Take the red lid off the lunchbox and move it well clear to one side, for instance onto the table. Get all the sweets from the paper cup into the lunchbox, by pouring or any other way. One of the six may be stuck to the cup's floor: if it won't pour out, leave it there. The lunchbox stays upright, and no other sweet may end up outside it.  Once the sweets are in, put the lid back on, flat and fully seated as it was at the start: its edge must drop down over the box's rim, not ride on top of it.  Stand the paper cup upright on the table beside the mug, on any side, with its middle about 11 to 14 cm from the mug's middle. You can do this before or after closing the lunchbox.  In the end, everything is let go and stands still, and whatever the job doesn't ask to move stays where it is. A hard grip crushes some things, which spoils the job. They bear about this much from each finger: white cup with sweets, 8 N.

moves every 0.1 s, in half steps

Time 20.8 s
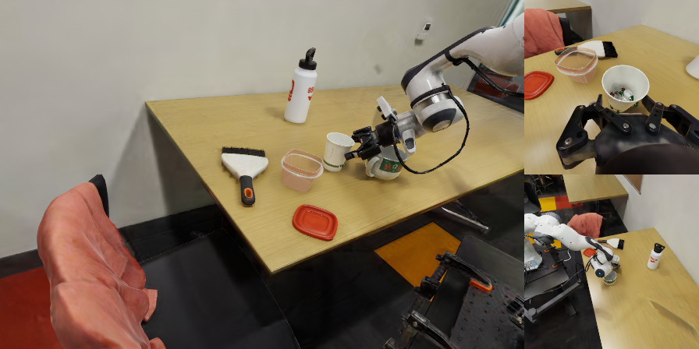C533 R580619481420560506508501600087e642497393

R477518506
R477516506
R484512504
R489508503
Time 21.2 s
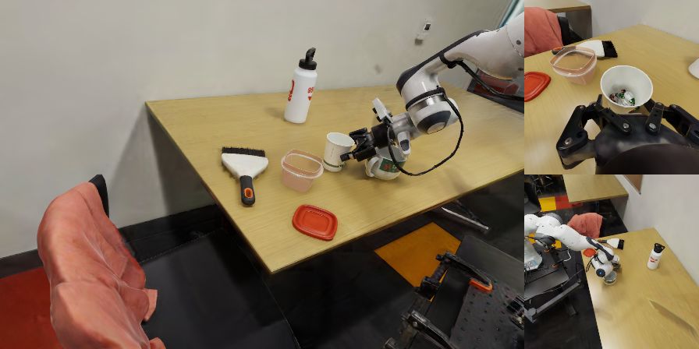C533 R577621482420559506508500600087e641499394

R493504502
R495502503
R498502501
R498502501
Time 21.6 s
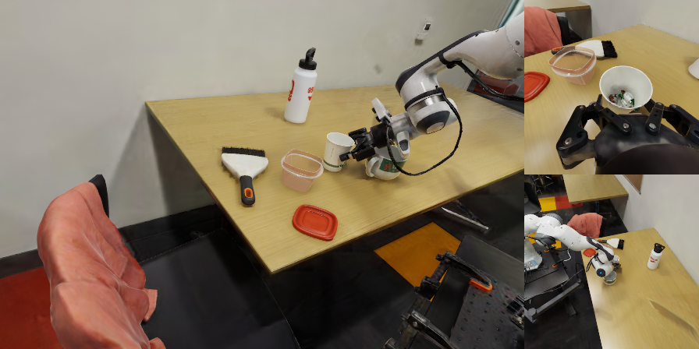C533 R577621482420559506508500600087e640499394

R498504499
R498504499
R498504499
R498504499
R498504499
R499504498
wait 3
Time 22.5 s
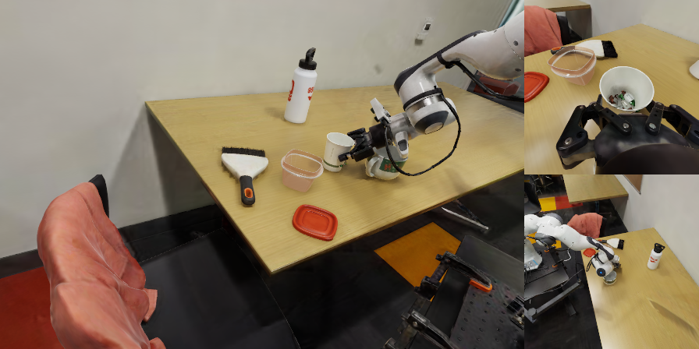C533 R576621482420560506508500600087e640499394

R504500499
hold
hold
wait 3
R501496498
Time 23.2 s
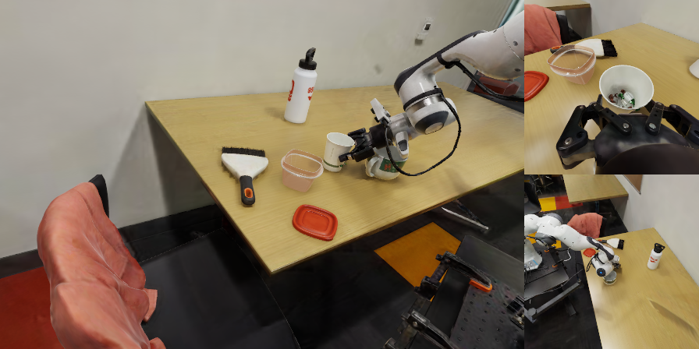C533 R576621482420560506508500600087e640499394

R501496498
R501494498
R501494498
R501496498
R501496498
R501496498
R501496498
R501496498
R501496498
R499496498
R499496498
R499496498
R501496498
R501496498
R501496498
R501496496
R499496496
R499496496
R499496496
R499496496
R499496496
R501496496
R501498496
hold
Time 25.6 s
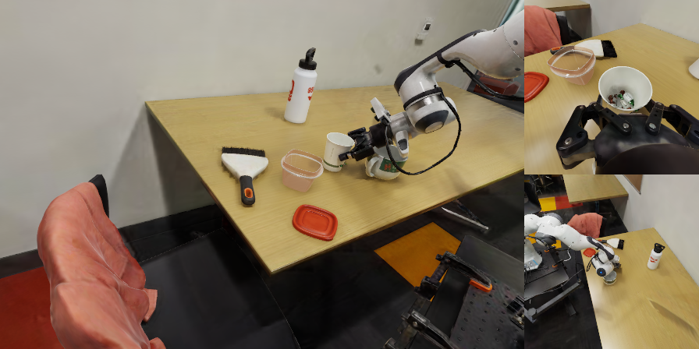C533 R576621482420560506508500600087e639499394

R501500496
R501500496
R501500496
R501500496
hold
hold
hold
hold
R501502498
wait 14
R499500502502500499490
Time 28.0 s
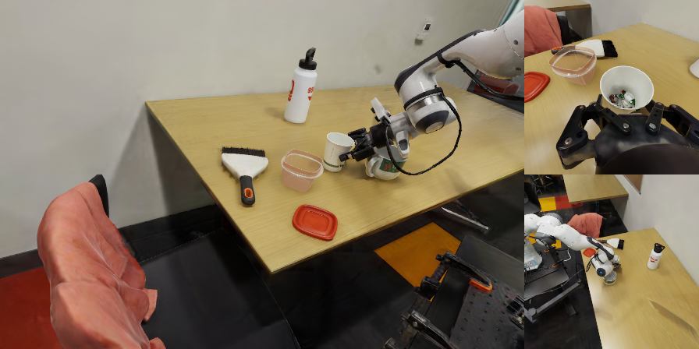C533 R577621482420560506508501600086e639499394

R499500502502500499490
R499500502502500499493
hold
hold
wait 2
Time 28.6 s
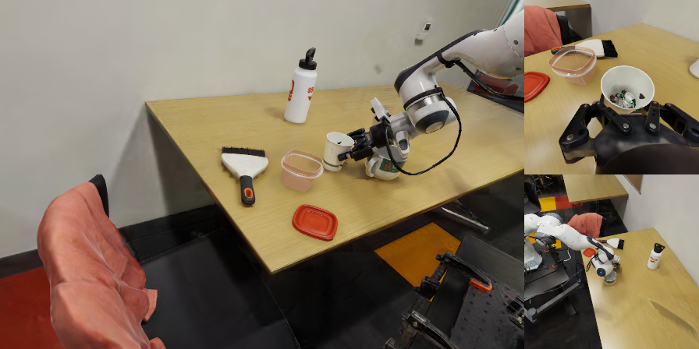C533 R577621482420560506508500600077e639499394

hold
hold
hold
hold
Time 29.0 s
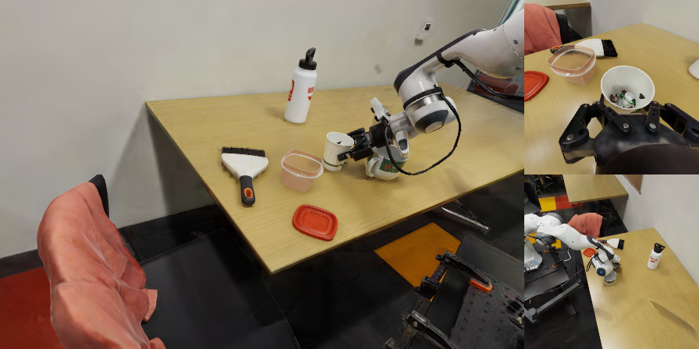C533 R577621482421561506508499600077e639498394

R501498498
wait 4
R500498500499500502510
R500498500499500502510
R500498500499500502507
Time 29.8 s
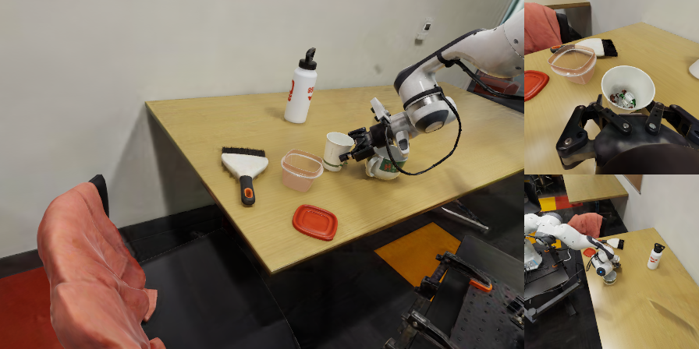C533 R577621482421561506508499600088e639498394

hold
hold
hold
hold
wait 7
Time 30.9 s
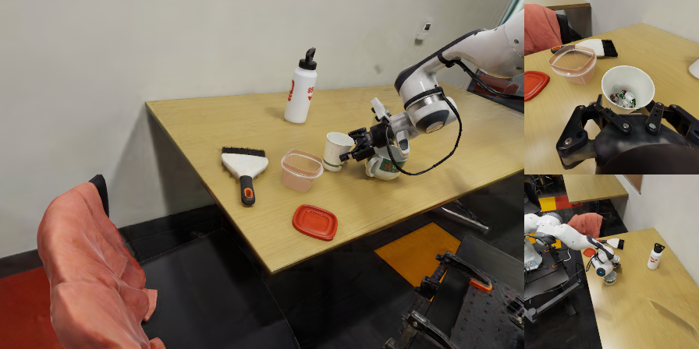C533 R577621482421560506508500600087e639498394

hold
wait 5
R499500502500500500490
R499502502500500500490
R499502502500500500493
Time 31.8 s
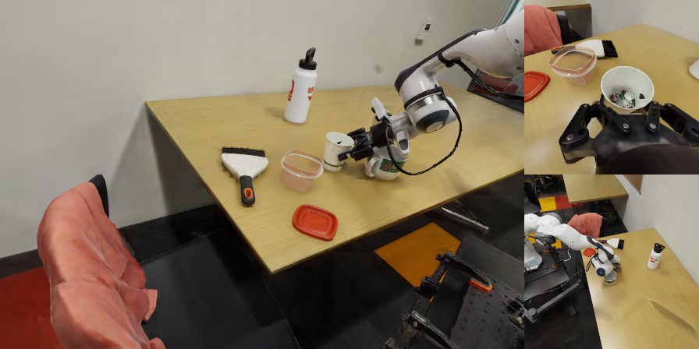C533 R577621482420560506508500600078e639498394

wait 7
R499502502
R499500502
hold
hold
hold
hold
R499490502
R499478502
R500452500
R501424498
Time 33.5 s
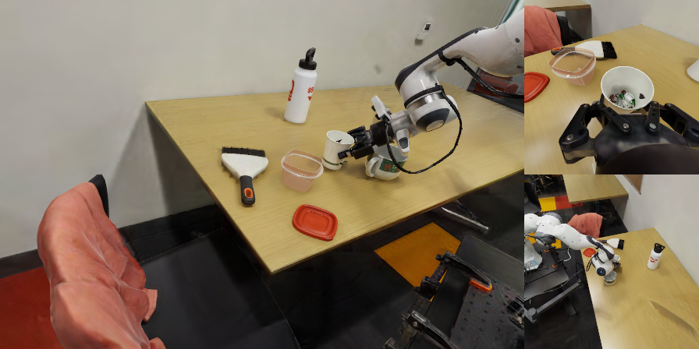C533 R576618483420560507507499600078e639497394

R500388494
R500364487
R485364475507496498500
R469376464517490499500
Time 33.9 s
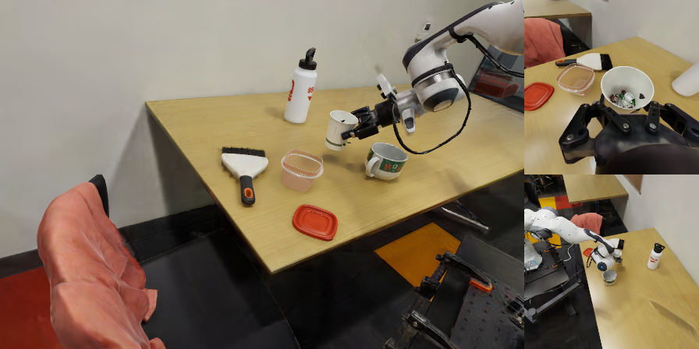C533 R574601485419558508506495600078e639488390

R434412449535480502500
R408446439553474503500
R394480437565470505500
R389500438570470504500
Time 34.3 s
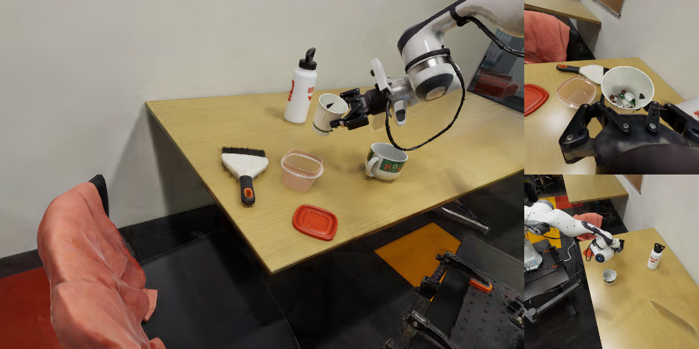C533 R558591479415552511493468595078e637481386

R403508448564472503500
R416512458560474501500
R435514472550480500500
R448518480542484500500
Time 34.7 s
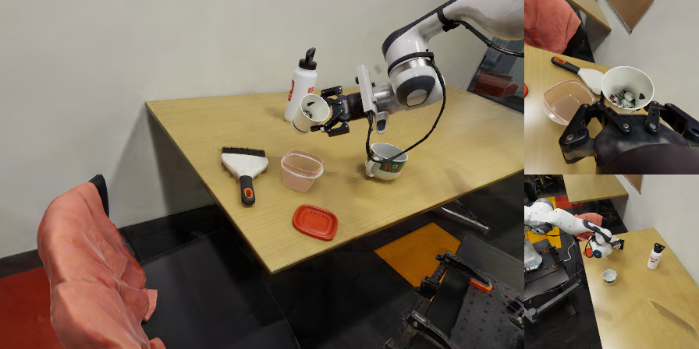C533 R544591473412545513482442579078e635481386

R466520490529490500500
R477518493521494498500
R489514501513498498500
R496510505507500498500
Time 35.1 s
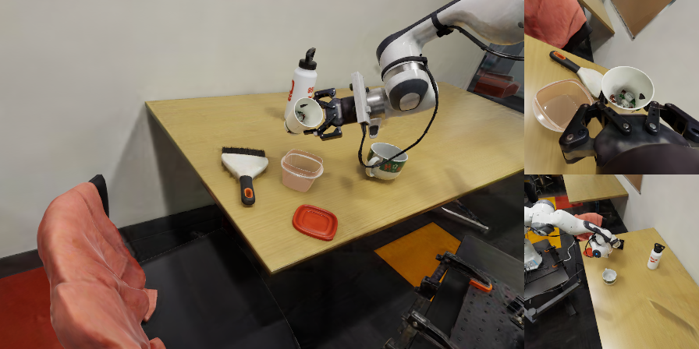C533 R540593471411543513479434572078e634483387

R500508506
R502506509
R502506509
R502506509
R502506509
R502506507
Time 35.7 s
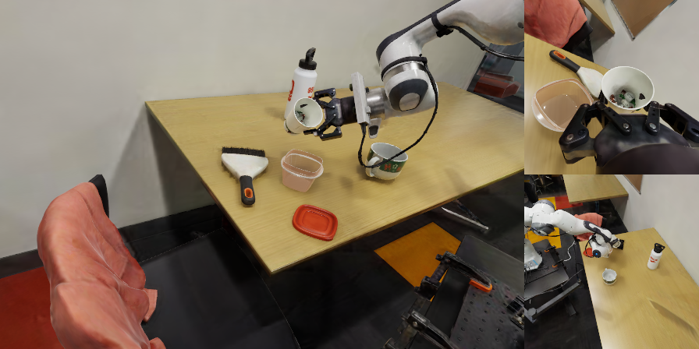C533 R540593471411543513479433572078e634483388

R500508506
R499506504
R499506504
R499504504
R498504506
R498502506
R499504504
R499504504
R499504504
R499504504
R499504504
R499504504
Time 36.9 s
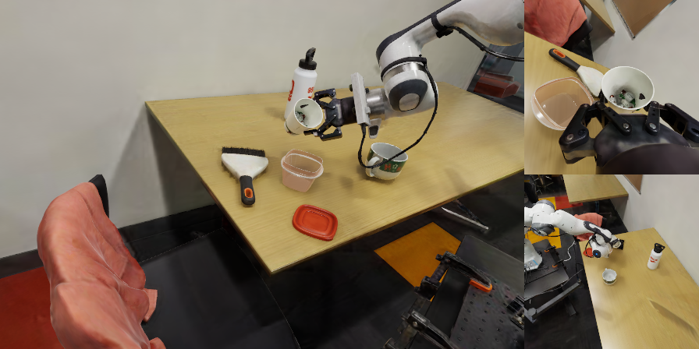C533 R540593471411543514479433571078e634483388

R498502501
R498502501
hold
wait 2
R498500501507498498500
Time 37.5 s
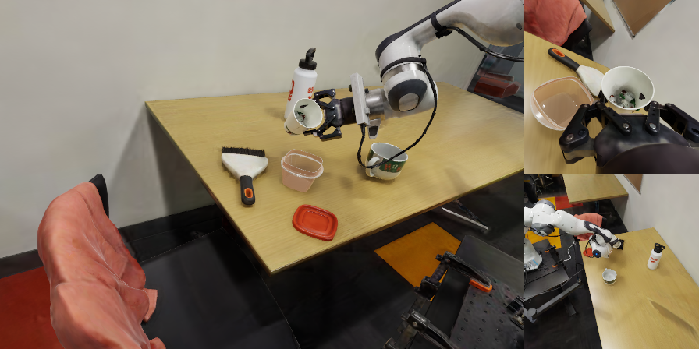C533 R540594472411544514479433571078e634484388

R496502501513496500500
R492502500530488498500
R490504499544480499500
R489508497561474499500
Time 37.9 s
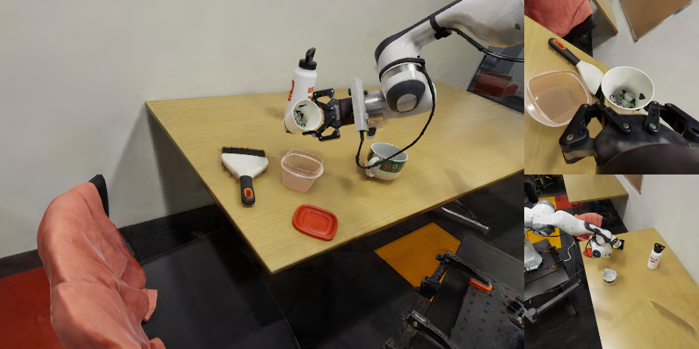C533 R539594471411542515473423558078e634484388

R489510495571470500500
R492512491577468502500
R495514488580466503500
R496512484578468505500
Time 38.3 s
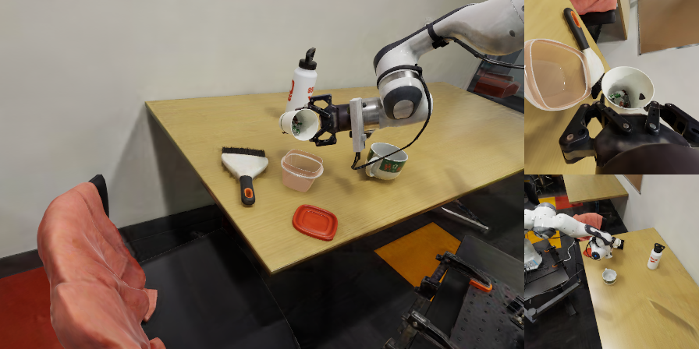C533 R537597470409538516465408520078e636487390

R498512480575470506500
R498506480569476506500
R500500479561478504500
R501492477557480505500
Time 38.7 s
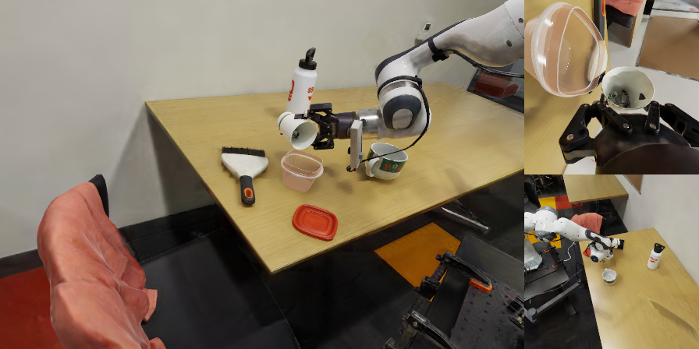C533 R537600468407532517465408483078e638491392

R502486473553482503500
R503482470551482503500
R506482466549482502500
R508480465549484502500
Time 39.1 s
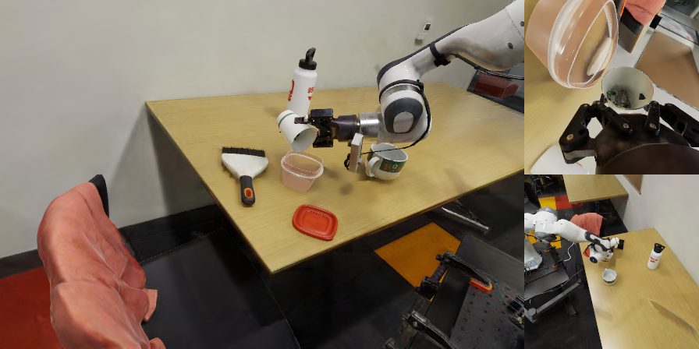C533 R537599466405528517467416456078e640492392

R508476465551484505500
R509476463551484505500
R511474464551484503500
R513476464551486503500
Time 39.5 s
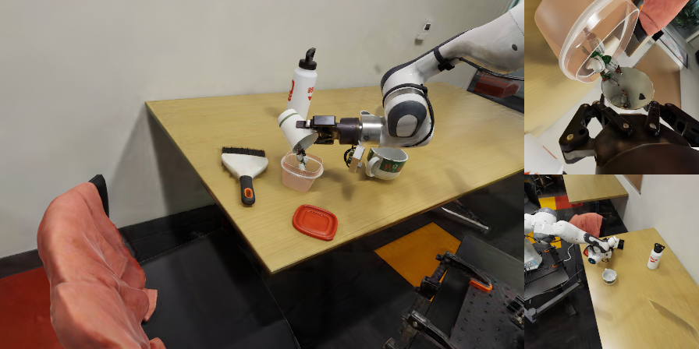C533 R537598463404523517471430434078e642492392

R513476464549488502500
R513476464546488501500
R512478466541488502500
R511478470531490501500
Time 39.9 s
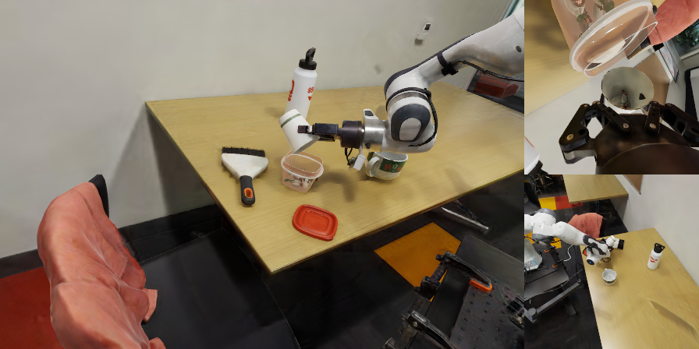C533 R538597460403519517475447419078e644492392

R510478474523492501500
R509478478514494502500
R508478480508496502500
R508480481506496502500
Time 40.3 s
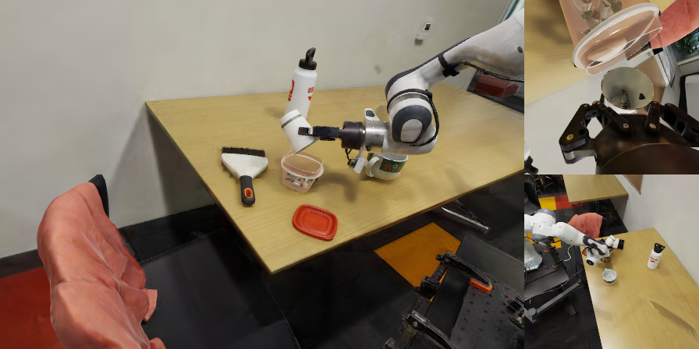C533 R538597460403518517476452415078e644492391

R508480481
R508480481
R508480481
R507480485493500502500
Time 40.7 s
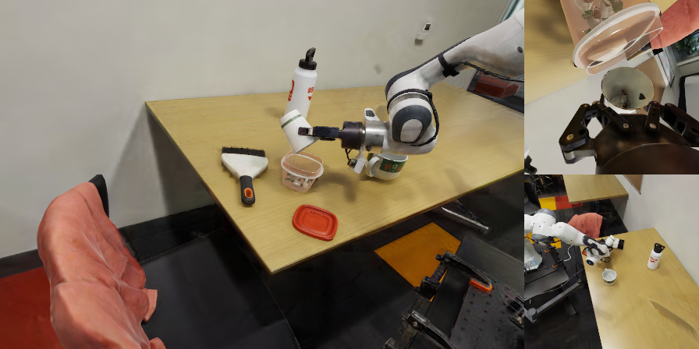C533 R538597459403518517476453415078e644492391

R507480490482502503500
R504484501458506502500
R500486513435510501500
R498496527408518500500
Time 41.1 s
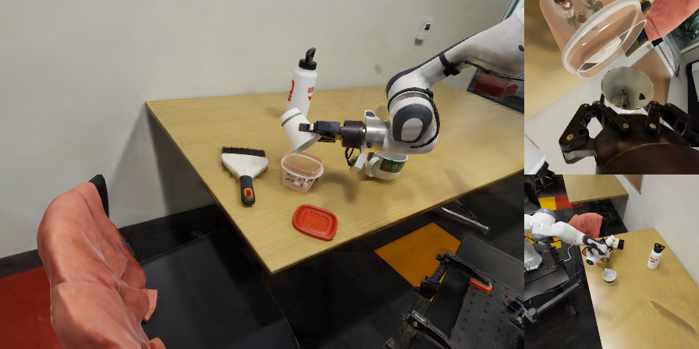C533 R538596461403519518474436428078e644491391

R494506540392522499500
R491506543380526497500
R493504544376528496500
R500492542374532496500
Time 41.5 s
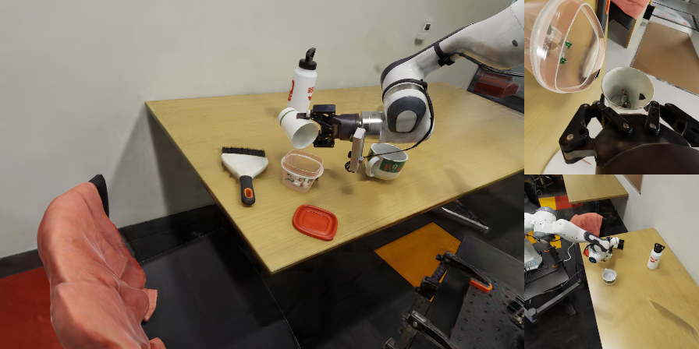C533 R537596467405526518470407478078e640490391

R506482537378534497500
R508482528403528496500
R513482519406530495500
R517488513406532495500
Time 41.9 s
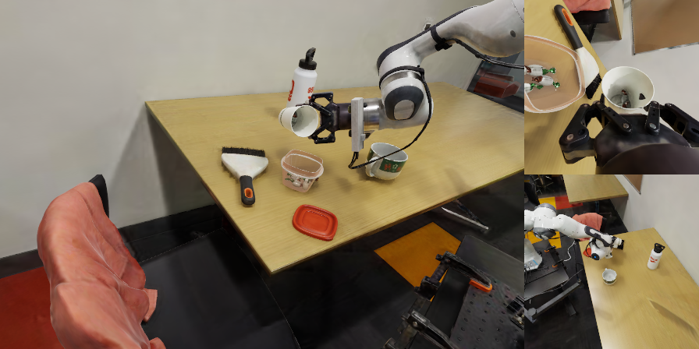C533 R537594471408534518472409530078e636487390

R517494507410530494500
R516496503421528493500
R515500500440522492500
R513500498456516493500
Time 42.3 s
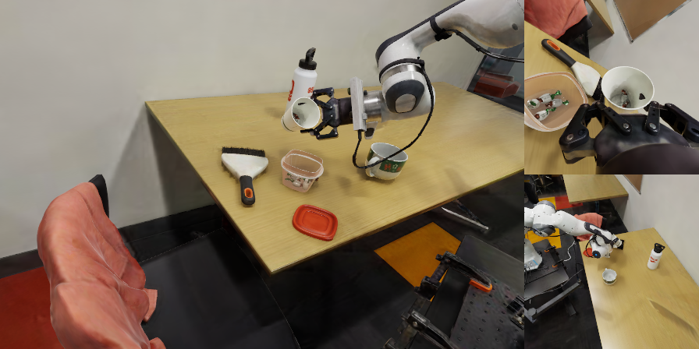C533 R538592473410539517479426564078e634485388

R512502495473508492500
R510504495483504493500
R510504495488500492500
R509504492490500493500
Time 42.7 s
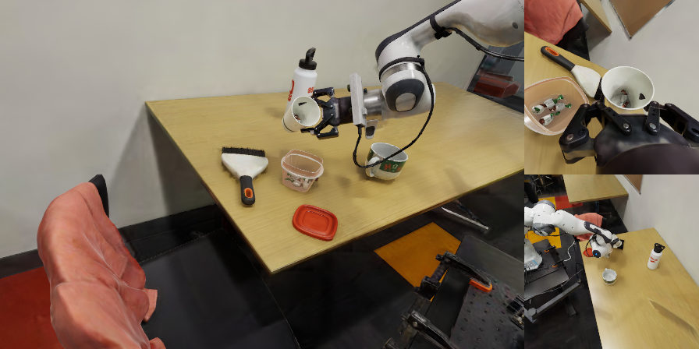C533 R538592473410540517482430569078e634484388

R508504494492498491500
R508502494494498492500
R508502494494498492500
R508502494494498492500
R508502494494498492500
R504502493499498498500
R502504492504496501500
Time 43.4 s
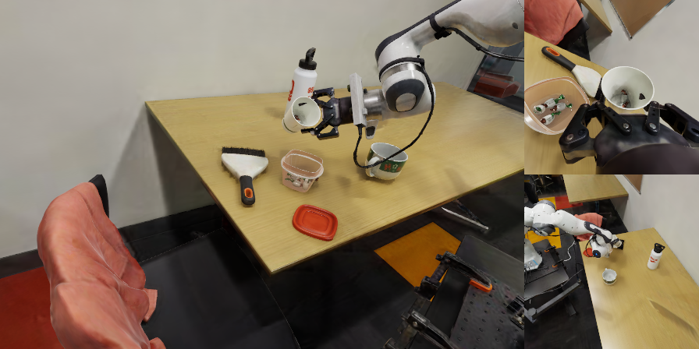C533 R539593473410541516481431569078e634484388

R495506490519492514500
R488508486532488526500
R491512483548484533500
R497512482562484535500
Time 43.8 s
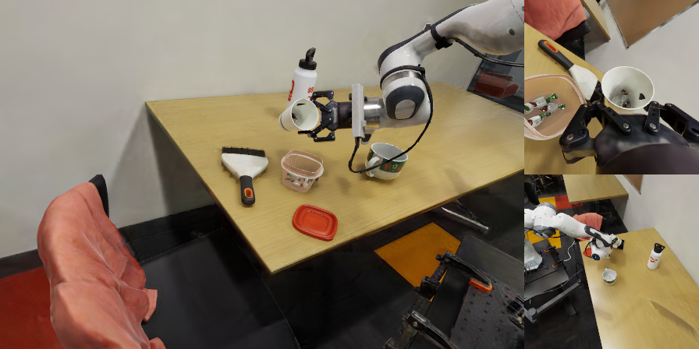C533 R536593470406529516484418554078e636488390

R502508486572486532500
R503502489579488530500
R503498489583490523500
R504496487585492517500
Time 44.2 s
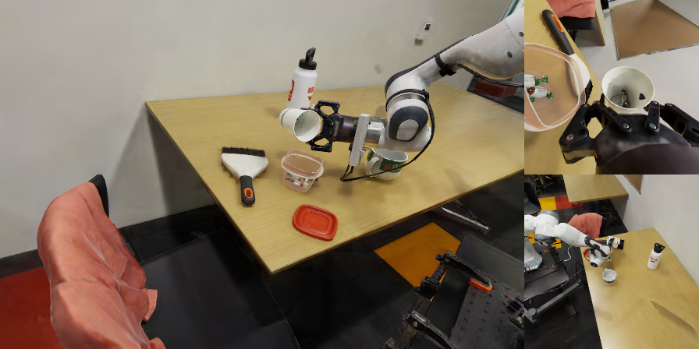C533 R538594467402510517493402517078e642496393

R505496485583496515500
R506494481580498512500
R508494480576500510500
R511492476570502509500
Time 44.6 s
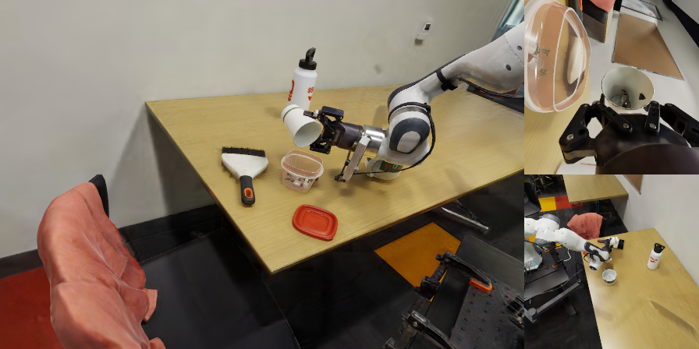C533 R538594465401498517497403475078e645500394

R512492472569504508500
R514492469567504506500
R514494467567504506500
R515496465565506505500
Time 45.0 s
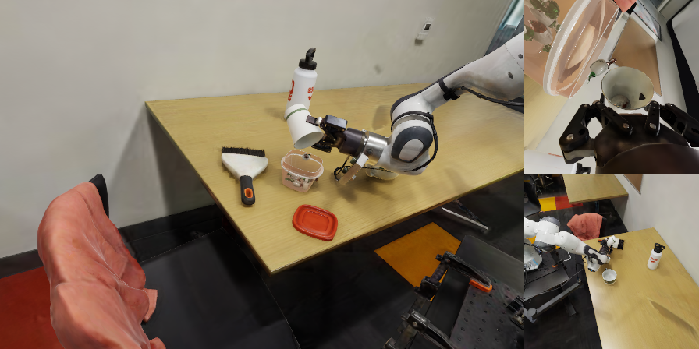C533 R540593462402491517498418443078e647503395

R515498465562506502500
R513500464560506501500
R511500470550506500500
R511498472542504500500
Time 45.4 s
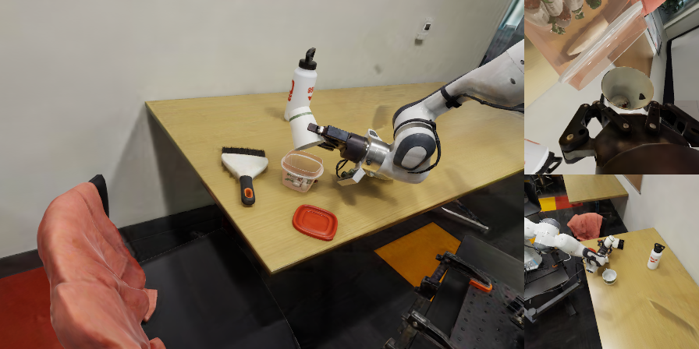C533 R541593458402486517495438422078e649504395

R509498478532502499500
R508496481523502501500
R507496485512500502500
R506498487506498502500
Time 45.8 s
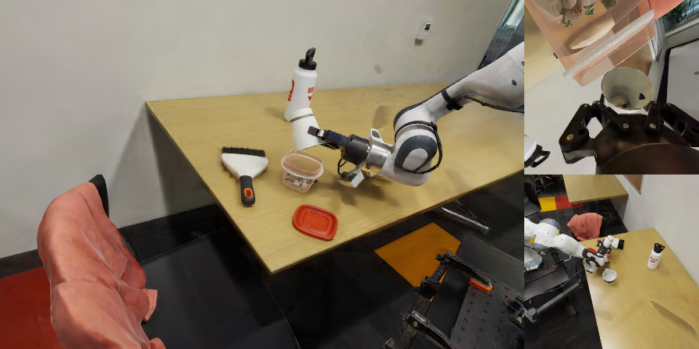C533 R542593457403485517493447416078e650504395

R506498487
R505498489
R505498489
R505498489
R505498489
R505498489
R505500489
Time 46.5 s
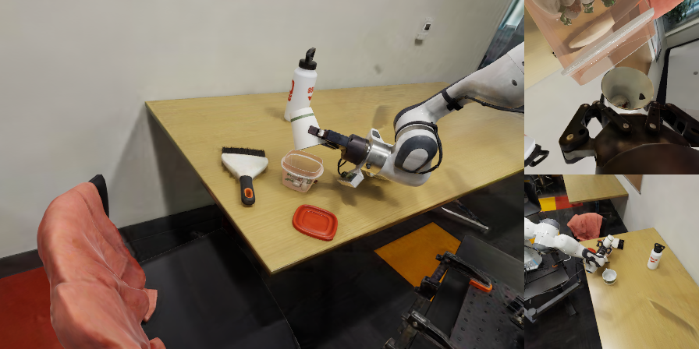C533 R542593457403484517494447415078e650504395

R505502489
R505502491
R502500494
R499500496
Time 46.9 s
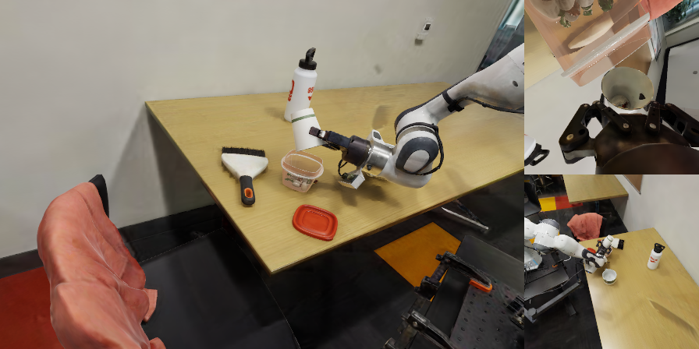C533 R543593456403484517494447415078e650504395

R499500496
hold
R498498499494498500500
R498496501487496500500
R492492512464494502500
R489488522444490504500
R483488535422488502500
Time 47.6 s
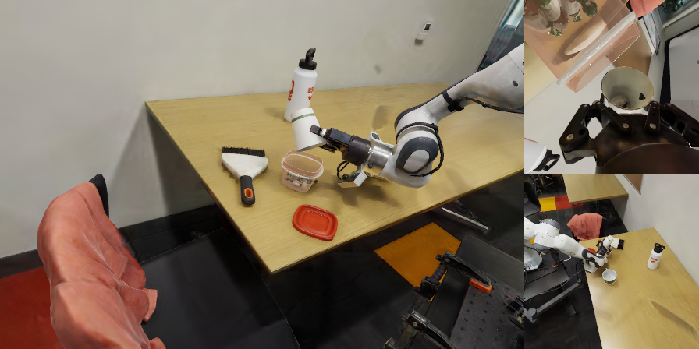C533 R543593456403484517498434425078e650504395

R477486547406488499500
R470492552395488494500
R465498554390490490500
R465498552389494488500
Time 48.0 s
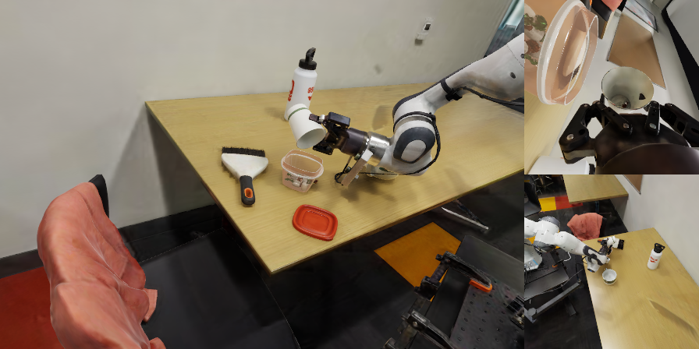C533 R541592462402492517502406466078e647501394

R469498549387498487500
R474498544388504483500
R481498542387508481500
R487500536394512477500
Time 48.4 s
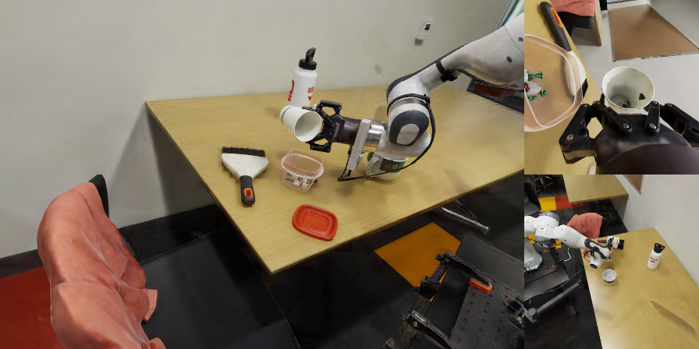C533 R537592468402507517496402519078e642496393

R493502529402514473500
R501504523416516466500
R509506517428516462500
R514506515444514462500
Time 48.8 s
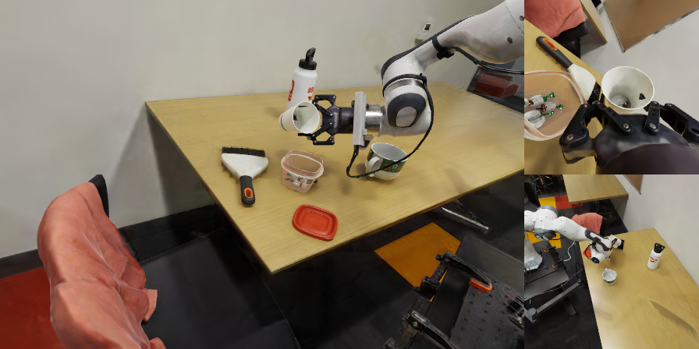C533 R537593471405527516486418556078e636489391

R516504509454514465500
R515502507466512473500
R512504502473510477500
R509506498482508484500
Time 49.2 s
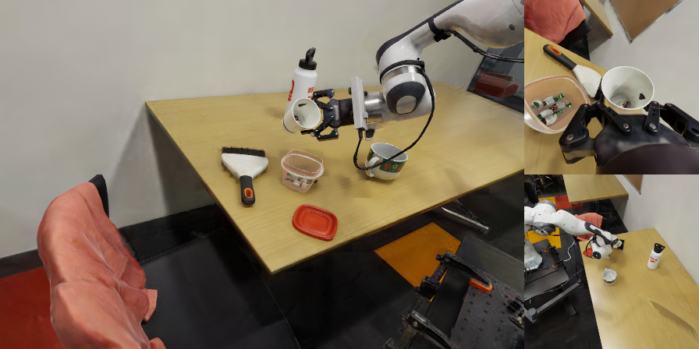C533 R539593472409539515480429567078e632484388

R507506496486506490500
R506504495490506493500
R506504495490504493500
R503502497492504493500
